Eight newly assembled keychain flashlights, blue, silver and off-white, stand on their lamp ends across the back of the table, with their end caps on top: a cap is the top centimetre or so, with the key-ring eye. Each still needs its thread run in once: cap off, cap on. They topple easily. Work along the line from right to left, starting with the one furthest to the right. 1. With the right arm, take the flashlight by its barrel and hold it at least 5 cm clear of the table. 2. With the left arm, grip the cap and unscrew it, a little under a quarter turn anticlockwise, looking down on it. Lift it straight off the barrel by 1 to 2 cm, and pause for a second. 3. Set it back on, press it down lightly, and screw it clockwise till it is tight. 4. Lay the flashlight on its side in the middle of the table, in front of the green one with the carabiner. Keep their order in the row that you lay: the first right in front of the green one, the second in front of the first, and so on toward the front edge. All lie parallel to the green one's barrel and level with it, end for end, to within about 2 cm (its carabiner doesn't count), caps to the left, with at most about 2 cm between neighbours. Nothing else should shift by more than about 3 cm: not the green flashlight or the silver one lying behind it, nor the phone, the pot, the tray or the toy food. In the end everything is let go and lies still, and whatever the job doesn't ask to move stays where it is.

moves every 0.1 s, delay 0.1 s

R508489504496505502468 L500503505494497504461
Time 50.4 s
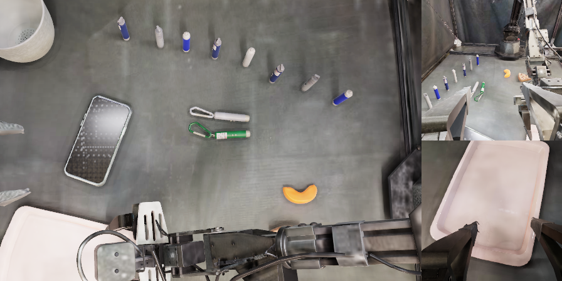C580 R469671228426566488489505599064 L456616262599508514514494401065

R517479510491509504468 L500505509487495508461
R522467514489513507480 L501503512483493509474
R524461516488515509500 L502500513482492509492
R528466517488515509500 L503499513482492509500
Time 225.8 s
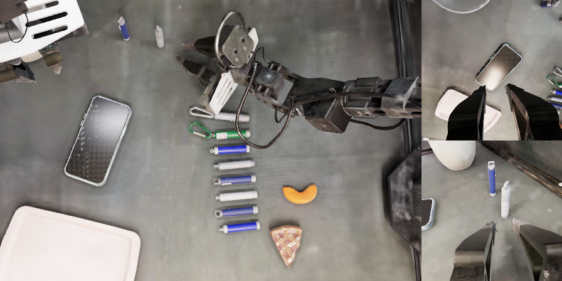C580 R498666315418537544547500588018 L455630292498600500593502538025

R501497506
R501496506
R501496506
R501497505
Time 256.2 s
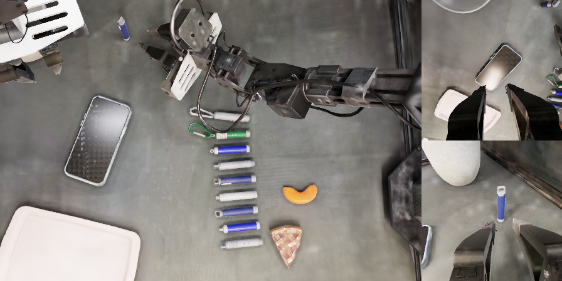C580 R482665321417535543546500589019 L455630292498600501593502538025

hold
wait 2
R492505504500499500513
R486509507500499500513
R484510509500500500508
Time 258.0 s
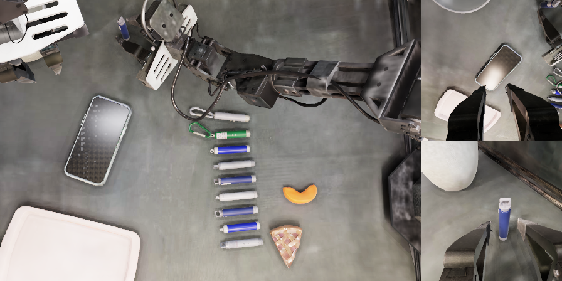C580 R472670326417535543545500589031 L455630292498600501593502538025

R499498499
R499498500
R499497500
hold
R500499499500500500469
R500499498500500500469
R499499498500500500482
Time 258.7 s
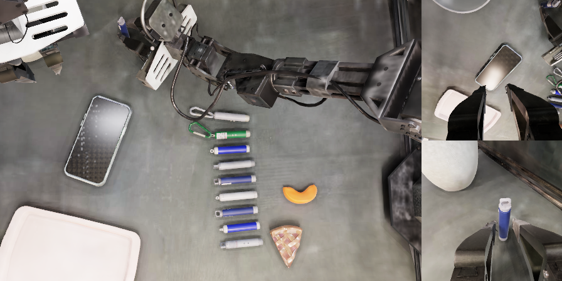C580 R472670327417535543545500589015 L455630292498600501593502538025

R499498498500500500489
R499498498500500500489
R499498498500500500489
R499490498
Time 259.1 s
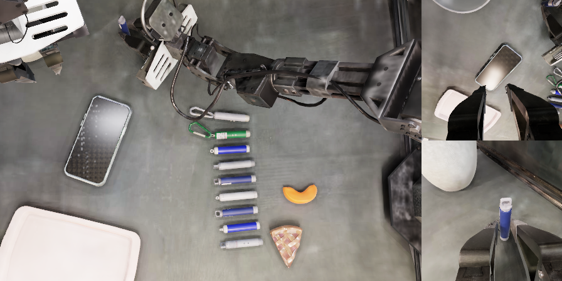C580 R472670327417535543546500589012 L455630292498600501593502538025

R499483496501500501490
R502470491502500503490 L514501500
R505461484502501505490 L527502500
R505464483501501504490 L530503499
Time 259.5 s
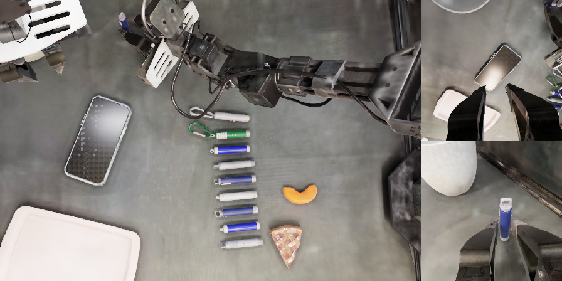C580 R473666326417534544547499588012 L456630292498600500592502539025

R509475473 L531502497
R515483466 L532501498
R518484462499499500490 L534501498
R518486459499498499490 L535502498
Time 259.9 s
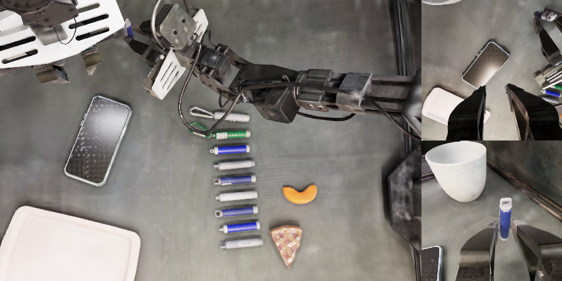C580 R476657318417532545548500588012 L466632293497600500592502539025

R519489459 L535502498
R520491459499498499490 L534502498
R514494472 L524500497
R514496475500498499490 L522500497
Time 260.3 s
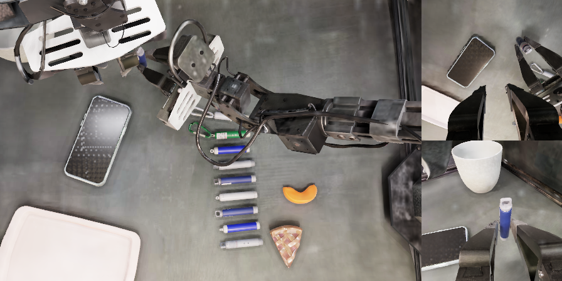C580 R482654305416534543546500589012 L476634293497600500592503539025

R515497475 L523500497
R514496473500498499490 L523501498
R512497475 L521500497
R511498480 L517499497
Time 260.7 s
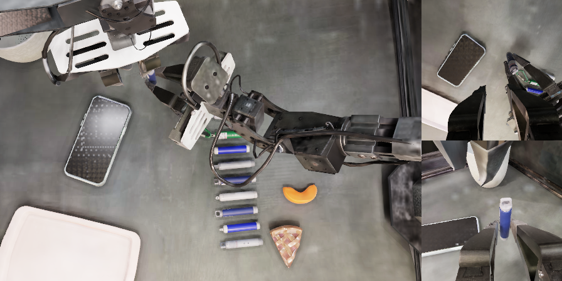C580 R486652298416534542544499590012 L483635293497600500592503539025

R509499486 L513498497
R505501491 L512498497
R503502495 L512499497
R503501496 L513499497
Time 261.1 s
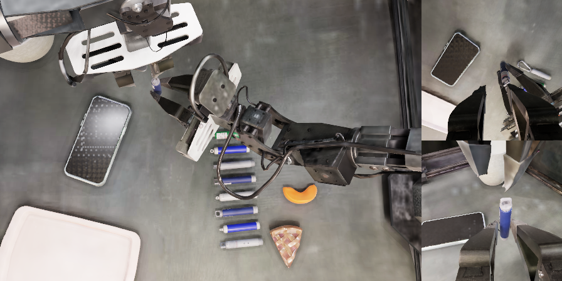C580 R488651294416534542544499590012 L486636293497600500592503539025

R503503496 L513499496
R502502496 L513499496
R501502497 L512498496
L509497496
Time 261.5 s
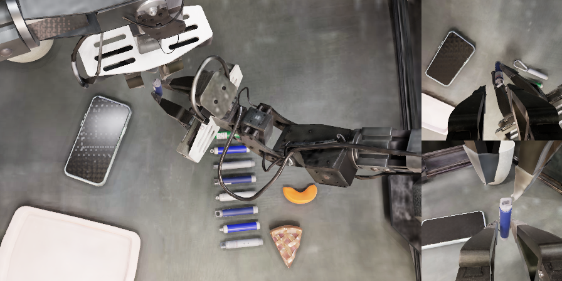C580 R489651294416535541544499590012 L489638293497600500592503539025

L507496496
L505495496
L504496497
L504495497
L504495497
L504495497
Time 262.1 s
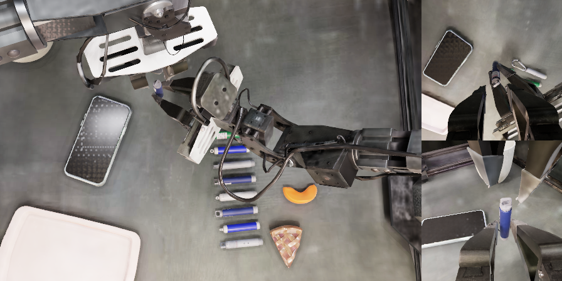C580 R489652293416535541544499590012 L490638293497600500592503538025

L502497498
L501498500
hold
hold
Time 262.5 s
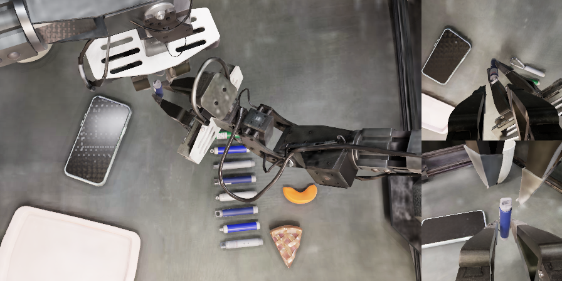C580 R489652293416535541544499590012 L491637292498600501592502538025

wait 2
L499505500
L499508500
L497511501
L496510501
L496510501
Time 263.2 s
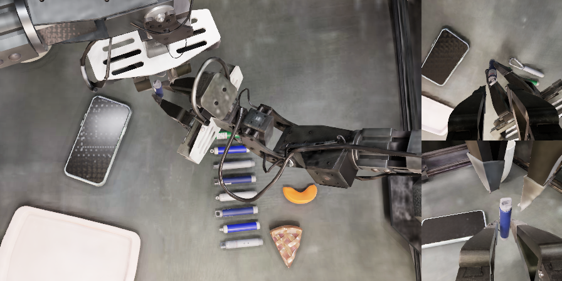C580 R489652293416535541544499590012 L492638293499600501592501538025

L496511501
L496512501
L496512501
L496509500
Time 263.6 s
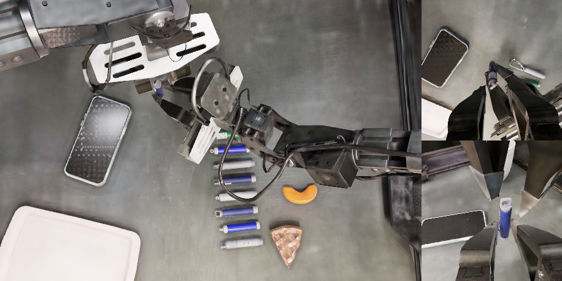C580 R489652293416535541544499590012 L492641292499600501592501538025

L496506500
L496505501
L496504501
L496504501
L496505501
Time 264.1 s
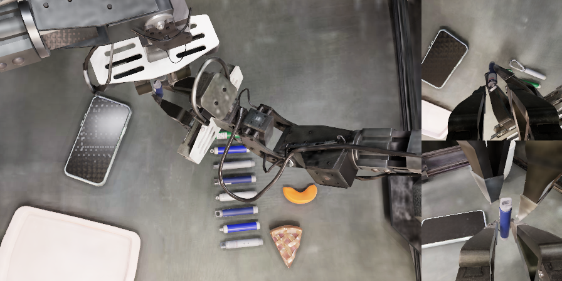C580 R489652293416535541544499590012 L492642292499600501592501538025

L497503500
L498502501
hold
hold
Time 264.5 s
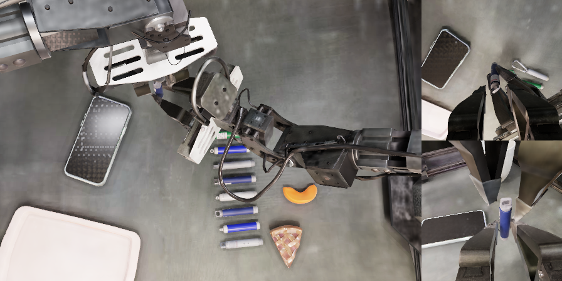C580 R489652293416535541544499590012 L491643292498600501592502538025

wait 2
L500501500500500500474
L501500499499500500474
L501500499499500500487
L501499500500500500490
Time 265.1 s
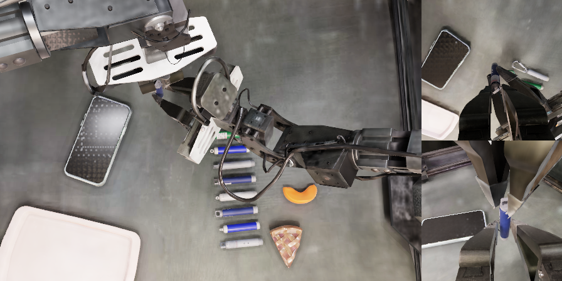C580 R489652293416535541544499590012 L491643292498600500592502538010

L501499500500481500490
L501499500500460500490
L501499500500445500490
L501500500500440499490
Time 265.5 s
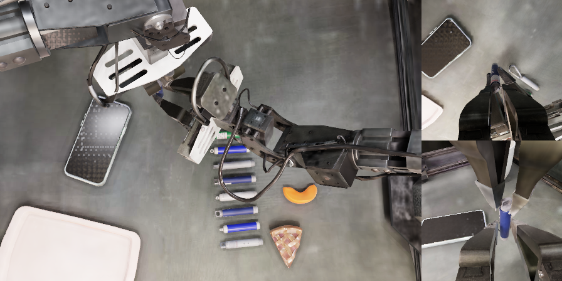C580 R489652293416535541544499590012 L491643292497600500575502566010

L500499500500438499490
L500499499500437500490
L499499499500448500490
L499499499500459500490
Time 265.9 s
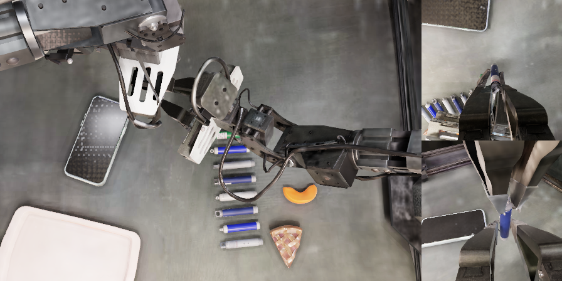C580 R489652293416535541544499590012 L491643293498600500507500600010

L499497499500477500490
L500495499500491500490
L499489499
L500483499
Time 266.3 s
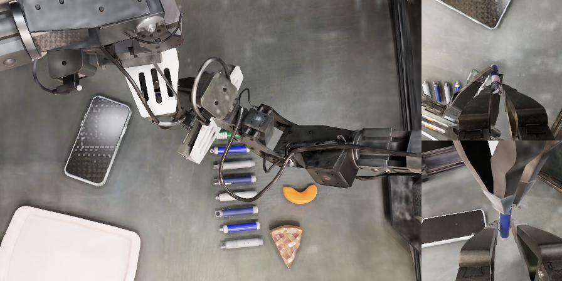C580 R489652293416535541544499590012 L491643293498600500480500598010

L500484499
L501488500
L503491499
L503492500
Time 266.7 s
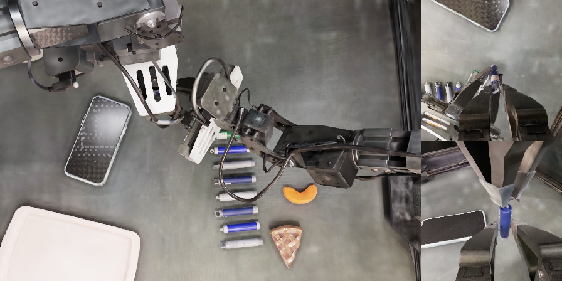C580 R489651293416534541544499590012 L490641292496600499480500598010

L503492500
L503492499
L503492499
L501495499
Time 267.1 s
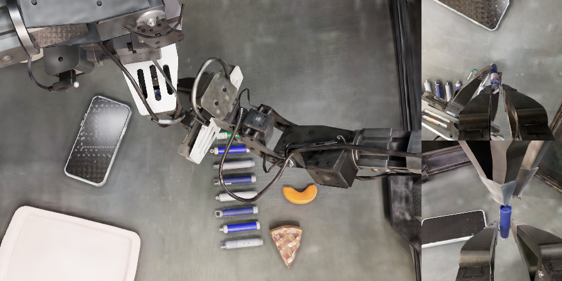C580 R489652293416535541544499590012 L491640293496600500479500598010

L501496499
L501498499
hold
hold
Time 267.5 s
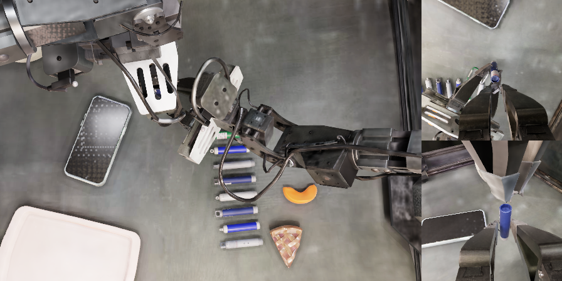C580 R489652293416535541544499590012 L491639293498600500479500598010

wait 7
L498504500
L498508499
L497508498
L497508498
L497510498
L497510499
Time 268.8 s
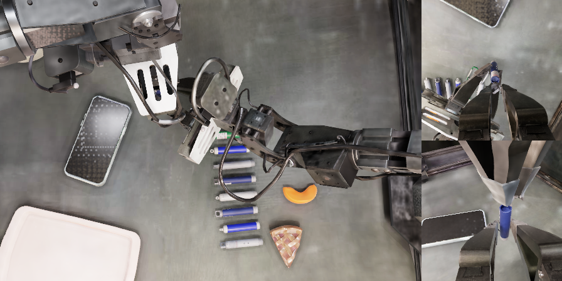C580 R489652293416535541544499590012 L491640293499600500479500598010

L497510499
L497510499
L497511499
L497510500
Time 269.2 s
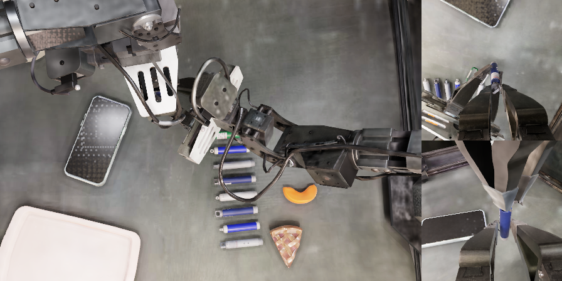C580 R489652293416535541544499590012 L492641293499600500479500598010

L497508499
L497507498
L498507499
L498507499
L497507499
L498506499
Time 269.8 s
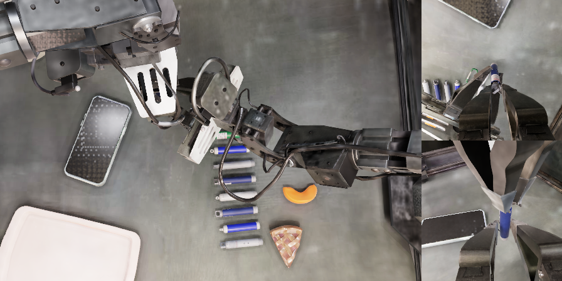C580 R489652293416535541544499590012 L491642293499600500479500598010

L498504500
L499503499
L499503499
L499503499
L499503500
L499502500
L499502499
L499502499
L499503499
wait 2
L499502500500512500490
L499502501500524500490
R501498501 L500501500500542500490
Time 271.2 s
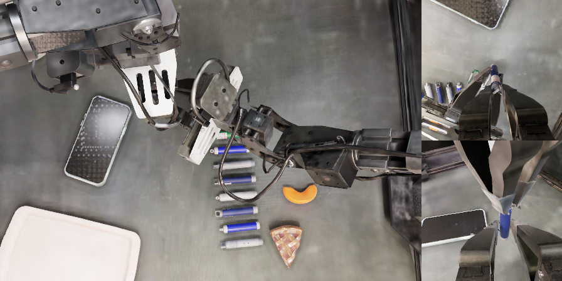C580 R489652293416535541543499590012 L491643292499600500488500599010

L500500501500554500490
R500498501 L500500502500560500490
R500498501 L500500502500561500490
R501498501 L500500502500561500490
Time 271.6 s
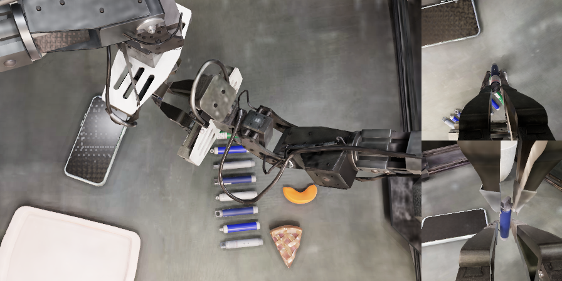C580 R489652292416535541543499590012 L491643292499600500554501584010

R500498501 L501500503501561500490
R500498501 L501500503501548500490
R500498501 L501500502501535500490
R500498501 L501499502501519500490
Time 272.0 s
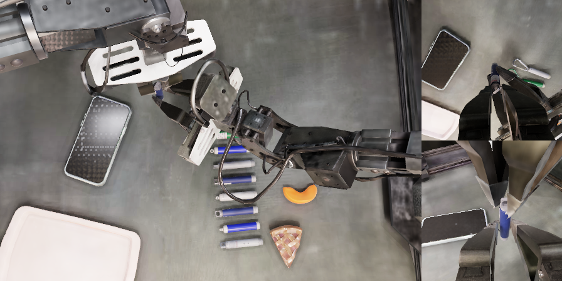C580 R489652293416535541544499590012 L491643292499600500595501531010

R500498501 L501499502501508500490
L501500502501503500490
L501500503
L501500503
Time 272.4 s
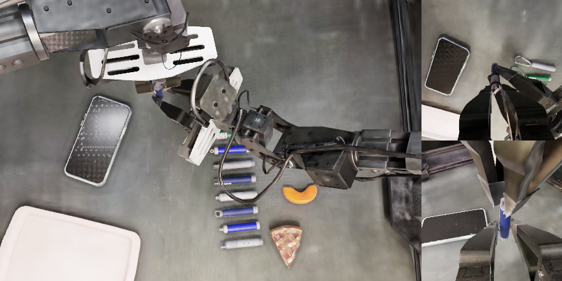C580 R489652293416535541544499590012 L491643292499600500598501521010

L501500502
hold
L501500502
L501500502501502500516
L501500503501502500516
L501500502501501500513
R500504496 L502495503
